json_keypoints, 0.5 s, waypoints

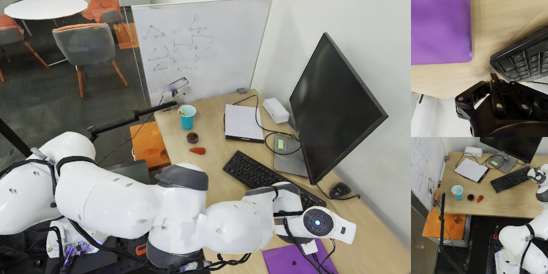R 846 -234 22, 62 9 -78, 3 99 13, 3. Camera 265 -341 821, 24 62 -74, 95 -31 4
{"arm": {"points": [771.0, -244.6, 115.1, 845.3, -245.6, 20.2, 845.9, -222.9, 23.2]}}

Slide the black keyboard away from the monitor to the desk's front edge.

{"arm": {"points": [751.2, -215.4, 117.2, 826.5, -217.4, 23.1, 827.4, -193.8, 26.3]}}
